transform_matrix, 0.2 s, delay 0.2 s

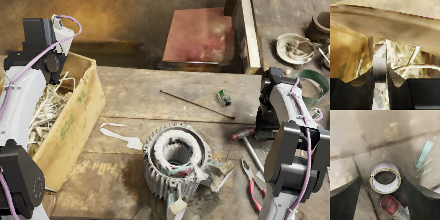R 420 -344 17, -10 -41 -91, -97 23 0, 65. L 488 342 183, 58 30 -75, -9 -90 -43, 16. Camera 30 -11 839, 48 0 -88, 4 -100 2
right matrix: -0.206 -0.973 -0.099 0.420 -0.885 0.229 -0.406 -0.344 0.418 0.004 -0.909 0.017; gripper: 0.065
left matrix: 0.806 -0.091 0.584 0.488 -0.319 -0.899 0.300 0.342 0.498 -0.428 -0.754 0.183; gripper: 0.016

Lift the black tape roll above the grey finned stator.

right matrix: -0.201 -0.974 -0.108 0.418 -0.885 0.228 -0.407 -0.344 0.421 0.014 -0.907 0.012; gripper: 0.046
left matrix: 0.806 -0.091 0.586 0.484 -0.319 -0.899 0.300 0.340 0.499 -0.428 -0.753 0.198; gripper: 0.037
